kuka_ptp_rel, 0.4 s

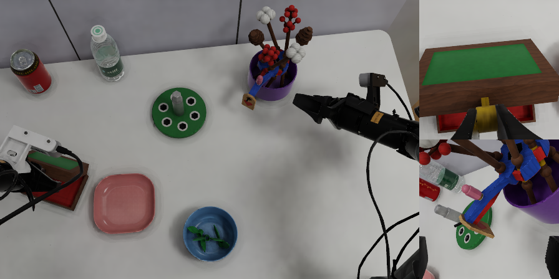R joints -21 106 -47 -85 -62 90, 400 -249 158, 61 70 -36, 25 -61 -76, 85. L joints 9 89 -50 -17 40 46, 324 312 119, 30 -15 -94, -42 -91 1, 14. Camera 17 -1 1018, 35 -4 -94, -12 -99 0

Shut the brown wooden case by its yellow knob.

R: GRIP(84.8)
L: PTP_REL {A1 5.07, A2 0.31, A3 9.68, A4 -6.99, A5 -7.61, A6 12.64}
L: GRIP(11.7)
